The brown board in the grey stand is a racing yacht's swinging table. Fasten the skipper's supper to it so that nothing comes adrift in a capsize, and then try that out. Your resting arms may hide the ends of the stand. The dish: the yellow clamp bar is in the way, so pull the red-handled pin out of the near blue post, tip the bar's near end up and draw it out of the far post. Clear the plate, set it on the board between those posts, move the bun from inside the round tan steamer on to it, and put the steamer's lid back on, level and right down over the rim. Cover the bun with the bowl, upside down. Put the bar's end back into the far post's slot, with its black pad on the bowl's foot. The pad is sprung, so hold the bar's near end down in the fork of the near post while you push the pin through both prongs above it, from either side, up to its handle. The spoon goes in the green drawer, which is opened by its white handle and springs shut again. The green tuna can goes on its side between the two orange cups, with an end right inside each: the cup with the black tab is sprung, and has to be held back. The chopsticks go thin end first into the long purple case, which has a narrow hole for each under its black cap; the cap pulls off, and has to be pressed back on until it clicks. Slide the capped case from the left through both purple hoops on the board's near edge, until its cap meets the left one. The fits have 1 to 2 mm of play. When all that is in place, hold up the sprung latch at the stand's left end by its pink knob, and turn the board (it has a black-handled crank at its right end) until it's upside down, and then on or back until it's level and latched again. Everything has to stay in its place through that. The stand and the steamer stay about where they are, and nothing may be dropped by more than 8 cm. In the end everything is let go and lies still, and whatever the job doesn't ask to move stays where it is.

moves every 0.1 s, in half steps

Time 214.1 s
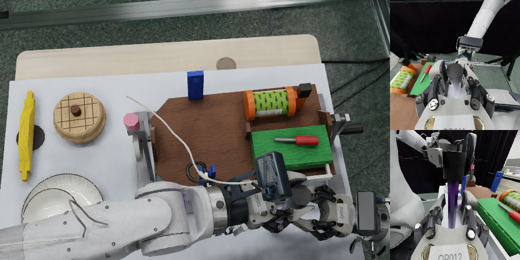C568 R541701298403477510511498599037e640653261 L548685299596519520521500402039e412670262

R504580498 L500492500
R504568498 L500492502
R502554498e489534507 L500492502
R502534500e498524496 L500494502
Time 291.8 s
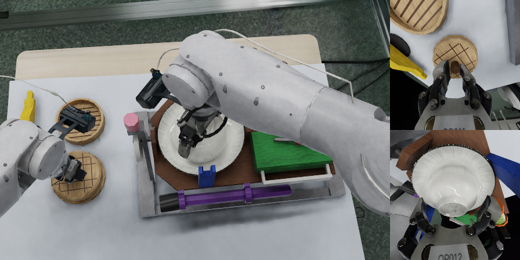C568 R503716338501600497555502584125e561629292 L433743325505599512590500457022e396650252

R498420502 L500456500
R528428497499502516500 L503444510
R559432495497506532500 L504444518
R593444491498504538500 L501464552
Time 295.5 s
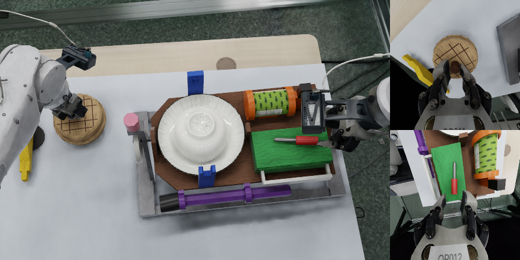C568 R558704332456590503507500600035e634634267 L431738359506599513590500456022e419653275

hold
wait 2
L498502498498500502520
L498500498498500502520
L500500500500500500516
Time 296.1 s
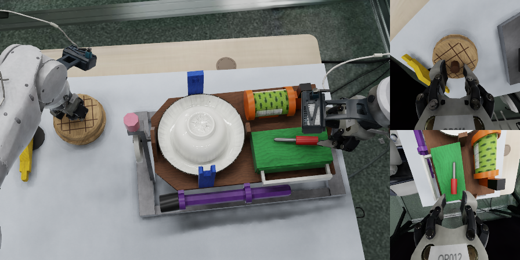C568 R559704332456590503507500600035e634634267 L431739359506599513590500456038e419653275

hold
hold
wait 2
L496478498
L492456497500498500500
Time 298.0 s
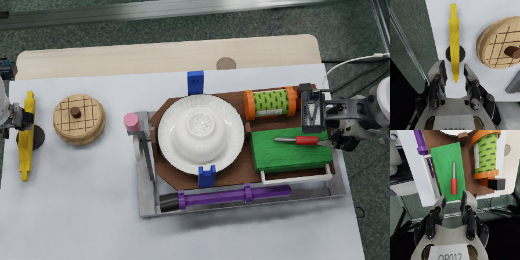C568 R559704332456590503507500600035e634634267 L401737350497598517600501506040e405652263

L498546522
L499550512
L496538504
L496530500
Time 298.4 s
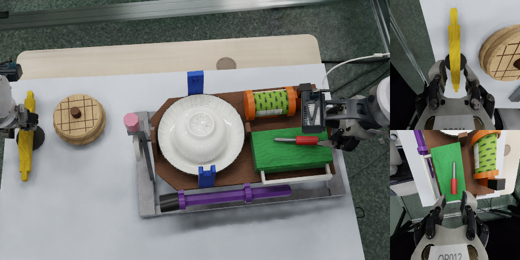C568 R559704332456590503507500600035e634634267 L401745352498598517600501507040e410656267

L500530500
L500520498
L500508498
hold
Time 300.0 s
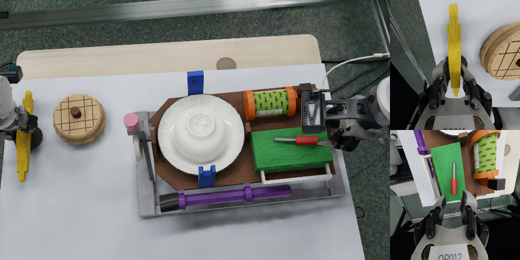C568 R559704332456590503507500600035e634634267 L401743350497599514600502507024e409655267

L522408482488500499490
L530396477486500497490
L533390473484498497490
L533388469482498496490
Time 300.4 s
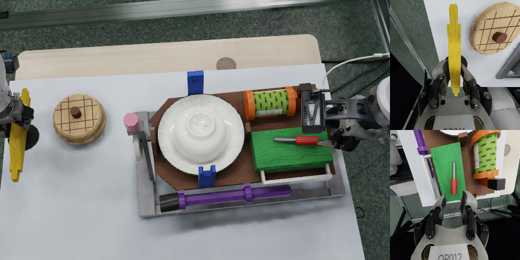C568 R559704332456590503507500600035e634634267 L407723343499600501600501508024e406645265

L535388469482500498490
L526412478488500499490
L521434486492500499490
L510446481492498501490
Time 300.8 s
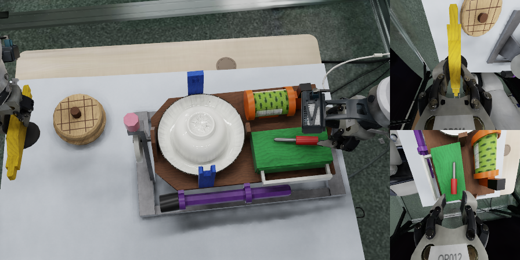C568 R559704332456590503507500600035e634634267 L413707338502600492600499509024e406634266

L510446483492500503490
L516448483492500503490
L517450486494500503490
L517452486494500501490
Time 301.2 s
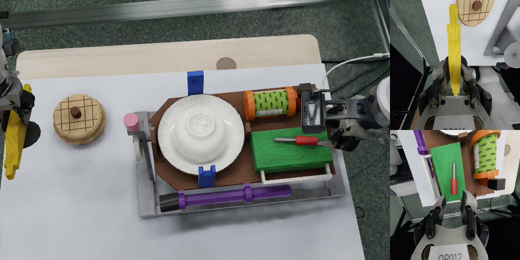C568 R559704332456590503507500600035e634634267 L416698335501599487600500509024e409623266

L519452486494500501490
L536438481492500503490
L554426477492500501490
L564424482496500504490
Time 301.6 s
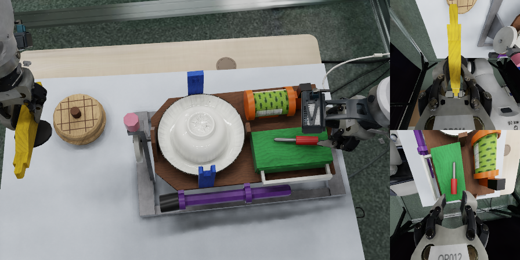C568 R559704332456590503507500600035e634634267 L427685331503598480600499510024e418607267

L568432482
L582442483
L591446488e553450493
L601454491504502502490e555456495
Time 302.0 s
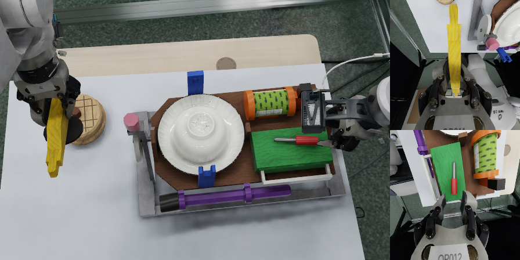C568 R559704332456590503507500600035e634634267 L445674328502598480599500511024e427596265

L601458495506500503490
L605470494506502501490
L603478497508502501490
L599494497506502501490
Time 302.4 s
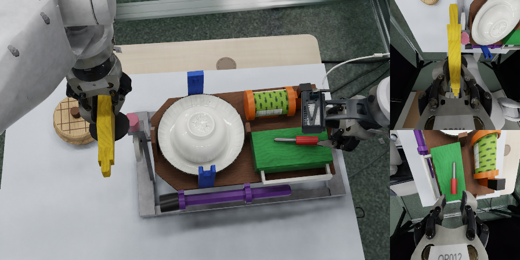C568 R559704332456590503507500600035e634634267 L466669328501599485599501511024e436592266

L595506499508502501490
L591524498508502501490
L587536498506502501490
L580552501506502501490
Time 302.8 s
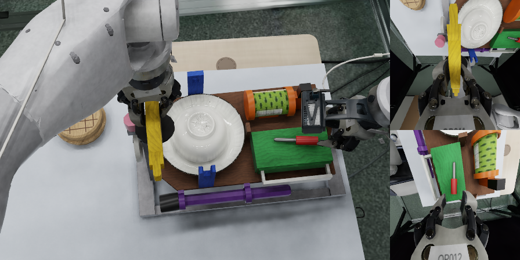C568 R559704332456590503507500600035e634634267 L484674329500600491599501511024e444592269

L578564503506502499490
L576570501506502499490
L574572501506500501490e546528528
L560562504e546526524
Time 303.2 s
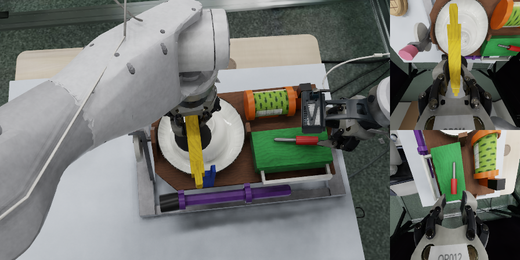C568 R559704332456590503507500600035e634634267 L498686330501600497599500511024e451597274

L539552510502502502490
L514536519
L504528518
L499514514
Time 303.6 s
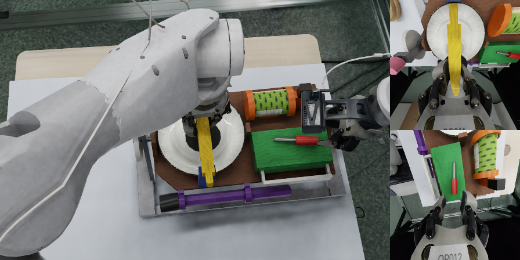C568 R559704332456590503507500600035e634634267 L502695333500600498600500510024e456602278

L500504502
hold
hold
R498504500 L500498502
R496510500 L500500504
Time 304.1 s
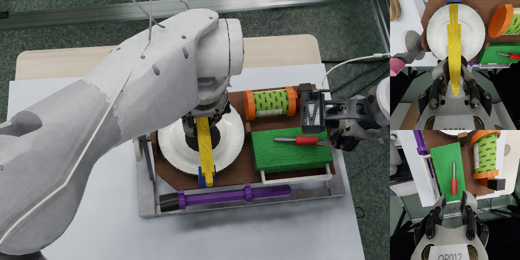C568 R558704332456590503507500600035e634634267 L502695333500600497599500510024e456603278

R496510500
R494510499500498500500
R494512499 L500500502
R496510500 Le513490495
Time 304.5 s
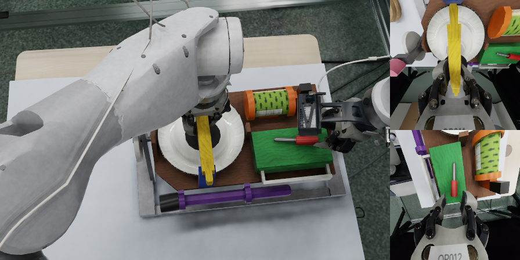C568 R557707332456590503506500600035e634634268 L502696334500600497600500510024e457603278

R496510500498498500500 L499502506e514492495
R494510501 L495500514
R496508502 L497498510
R496510500 L499500508
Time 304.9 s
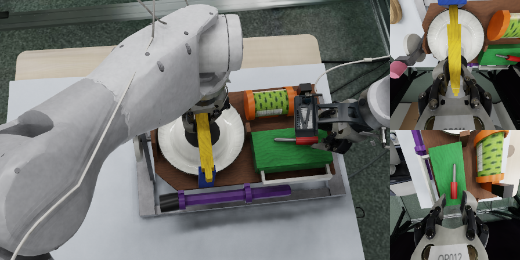C568 R556709332456590502505500600035e633635269 L502696335500600497600500510024e459603278

R494512501 L499502508
R496510500 L497502508
R496508500 L499502508
R494510501 L499502508
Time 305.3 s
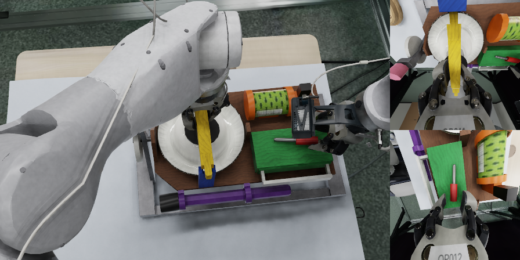C568 R556711332456590502505500600035e632635270 L502696337500600497599500510024e460604279

R494510499 L499502506e510496497
R496510500 L499502508e510498497
R494510501 L497500510
R494508499 L499500508
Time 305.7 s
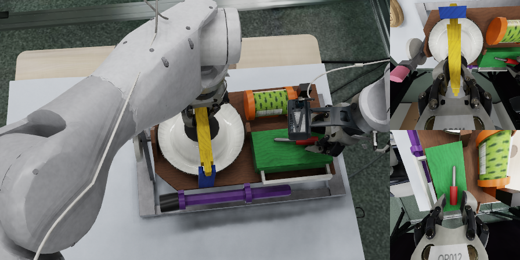C568 R555713332456590502505501600035e632636271 L502696338500600497599500510024e461604279

L499502506
L499502508
L499502510
L499502510
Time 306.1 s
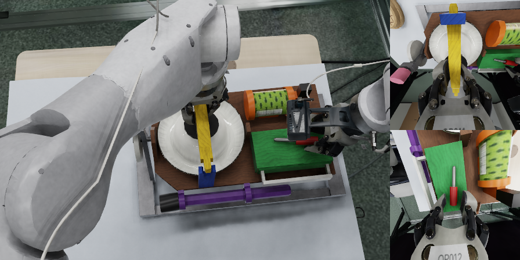C568 R554713332456590502505501600035e632636271 L502696340500600497599500510024e462605279

L499502506
hold
hold
hold
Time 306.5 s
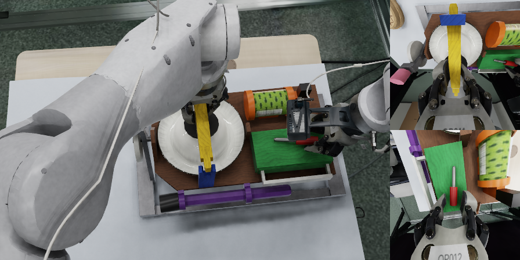C568 R554713333456590502505500600035e632636271 L502697340500600497599500510024e462606280

R500500500500498500465 L498500500504500500490
R500500500500498500465
R498484498502500500479 L498500498504498500490
R496468498504500500483
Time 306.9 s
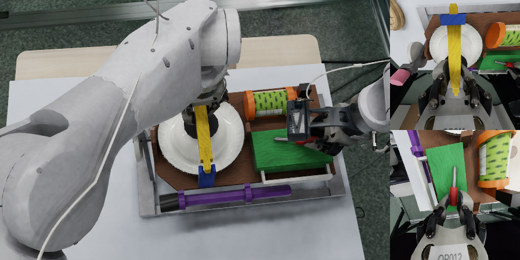C568 R554711332457590502505500600018e632636270 L501697340499600500599501510024e461605279

R468460481518492506484 L498500498504500500490
R443460463529486509484 L500502498506500501490
R421460440535480511490 L500504498508500501490
R413460438541478512490 L500504498506500501490
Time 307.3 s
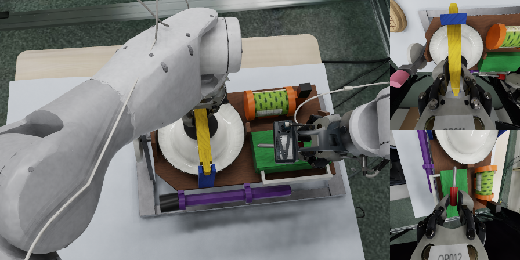C568 R542703325451585518496477597018e636636266 L501698340499600504600501510024e460604279

R417466438537480511490 L500502498506500501490
R425470443531482509490e507518495 L500502498506498501490
R447482463518488506490e497514506 L500504498506498501490
R464494477506494503490 L498504498506500501490
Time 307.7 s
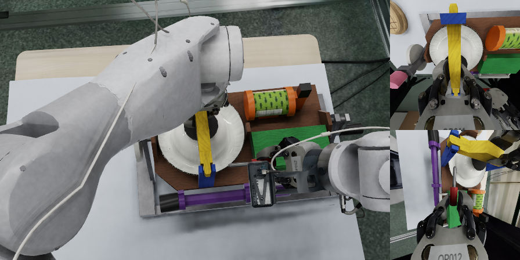C568 R529698316444578528488459590018e637638265 L501699340498600509599501510024e459603278

R477500492 L498504498506500501490
R478500494 L500506498506500501490e505486492
R488500499 L500506498506500501490e507486491
L498506498508500501490
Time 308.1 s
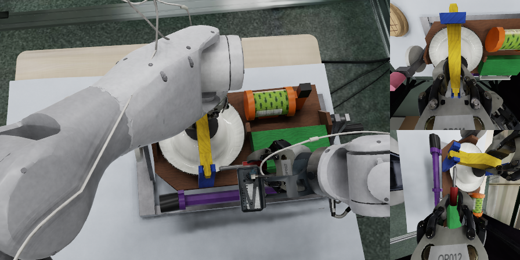C568 R525698315443578528487458590018e635637268 L502700340498599514599500510024e459601277

L498506498508500501490
L498506498506500501490
L498504496
hold
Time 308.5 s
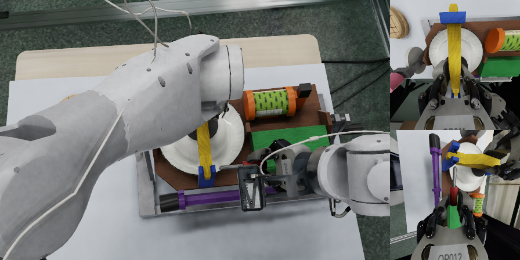C568 R525698315444578528488458590018e635637268 L502701340498598518599500510024e458600277

Le508496497
Le508496497
hold
hold
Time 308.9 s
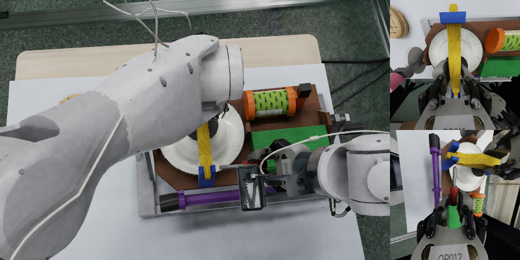C568 R525698315444578528488458590018e635637268 L502701340498598518599500510024e459600276

hold
R498500498
R498502498500498500490
R496502496
R496502498502496498490
R494502497
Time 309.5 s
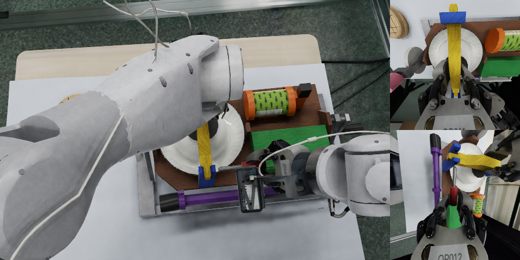C568 R525698315444578528486458590018e634637268 L502701340498598518599500510024e459600276

R490502497
R488500497
R488500499
R488500499
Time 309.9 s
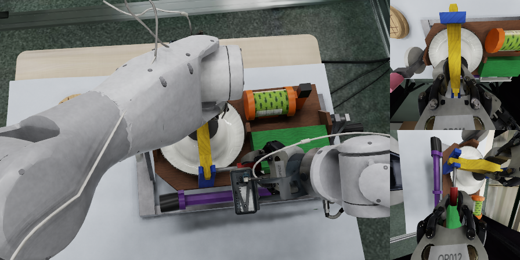C568 R523698314444578528485457589018e633637270 L502701340498598518599500510024e459600276

R486500499
R490502497
R490502499
R488502499
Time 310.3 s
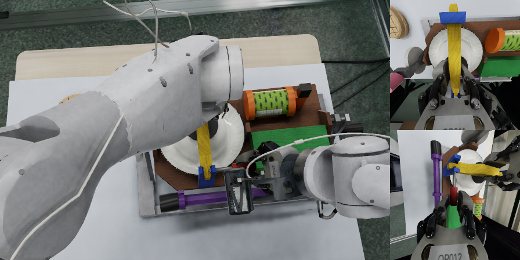C568 R520698314444578528485457589018e631636272 L502701340498598518599500510024e459600276

R490500497
R490500497
R486500499
R488502499
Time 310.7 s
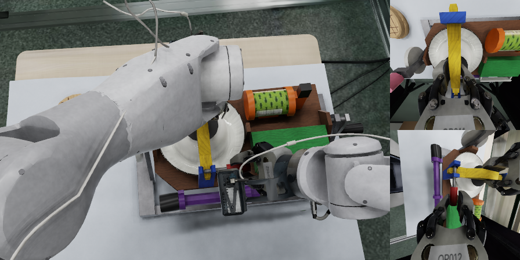C568 R518698314444578528485458589018e629635274 L502701340498598518599500510024e459600276

R490502499
R488500499
R490500497
R490500499
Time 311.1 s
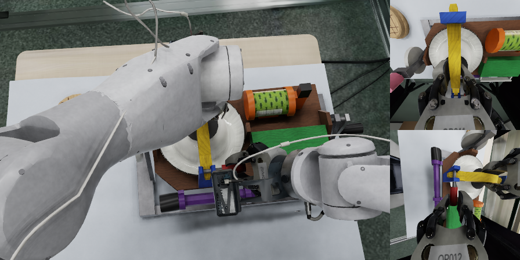C568 R516698314444578528485458589018e627635275 L502701340498598518599500510024e459600276

R488502499
R490500499
R492500499
R490500499
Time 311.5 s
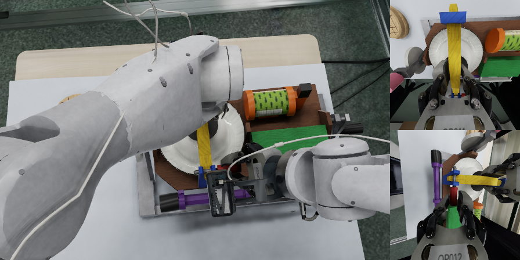C568 R514698314444578528485458589018e626634277 L501701340498598518599500510024e459600276

R490500499
R490500499e495508508
R494500499e498510504
R500500500
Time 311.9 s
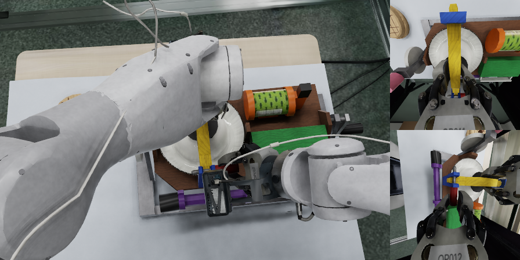C568 R513698314444578528485458589018e625635278 L501701340498598518599500510024e459600276

hold
hold
hold
hold
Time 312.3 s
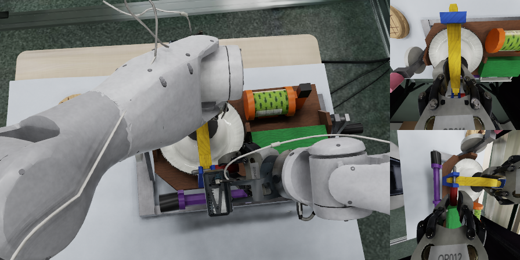C568 R513698314444578528485458589018e625635278 L501701340498598518599500510024e459600276

R500500500500500498526 L500500498500500500525
R500500500500500498526 L500500498500500500525
R498500500500500500520 L500500498498500500520
R500500500500502500505 L502498500500500500505
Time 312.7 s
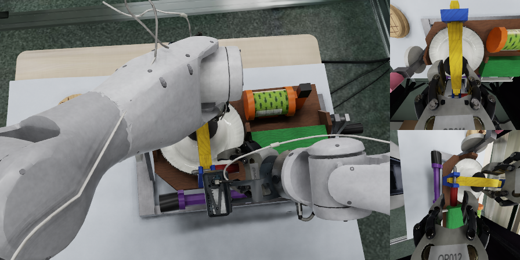C568 R513698314444578528485458589041e625635278 L501701340498598517599501510046e459599276

hold
hold
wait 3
R526484496 L503470494
R557470493 L501440490
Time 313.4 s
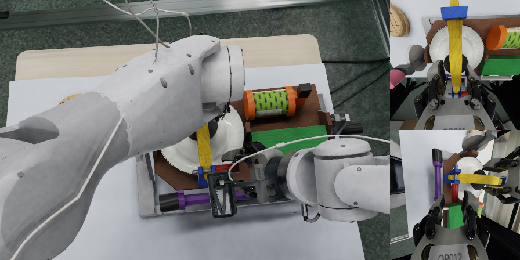C568 R516697313445579527485458590041e628636274 L501698338497599517599501510047e458597275

R584470506505498507500 L491428491508508497500
R595480513509494511500 L479434490515516493500
R611492518511494513500 L463446483521526490500
R617496521513494515500 L454450480527534486500
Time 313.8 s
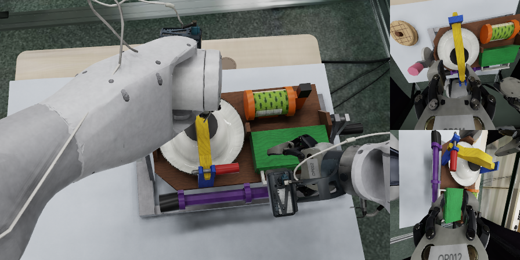C568 R533693315438573529483451586041e642643257 L498687337504596527600496498047e450589267

R619502521510496517500 L446456475528536484500
R618504525510496517500 L446458475527536486500
R616512529511496515500 L444464475527536486500e382506429
R614518531509496515500 L442470477528534484500e380524429
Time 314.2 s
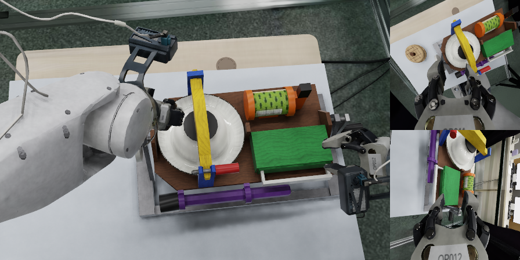C568 R559693319427561531483440578041e649654233 L485677333526585545593490464047e424587251

R609528532509496515500 L440482476528534482500
R607534536509496515500 L438490476528534484500
R601544535509496515500 L432502478526534484500
R599550537509496515500 L429506481528534484500
